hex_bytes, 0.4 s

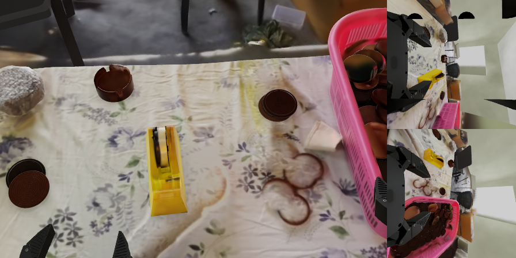R 293 489 242, -16 56 81, 98 -2 21, 108. L -170 631 217, 10 23 97, 100 0 -10, 108. Camera 775, 0 85 53, 100 0 0

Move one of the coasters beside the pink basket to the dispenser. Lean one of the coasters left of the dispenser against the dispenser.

8367D38EC84E7A292E000800800800800800800000
